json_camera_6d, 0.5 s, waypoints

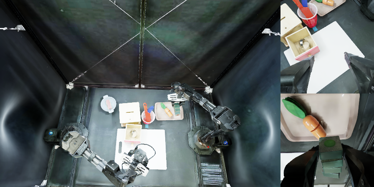R 264 89 1202, -2 58 82, 100 0 3, 36. L 1 334 901, 36 -24 90, 85 49 -20, 56. Camera 1241, 2 -43 -90
{"right": {"position": [0.264, 0.089, 1.202], "rotation": [-0.022, -0.816, 0.577, 1.000, -0.005, 0.031], "gripper": 0.036}, "left": {"position": [0.001, 0.334, 0.901], "rotation": [0.388, -0.839, -0.381, 0.850, 0.486, -0.205], "gripper": 0.056}}

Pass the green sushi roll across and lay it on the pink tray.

{"right": {"position": [0.284, 0.085, 1.253], "rotation": [-0.054, -0.811, 0.583, 0.998, -0.034, 0.046], "gripper": 0.000}, "left": {"position": [0.001, 0.335, 0.902], "rotation": [0.390, -0.838, -0.381, 0.849, 0.488, -0.203], "gripper": 0.056}}
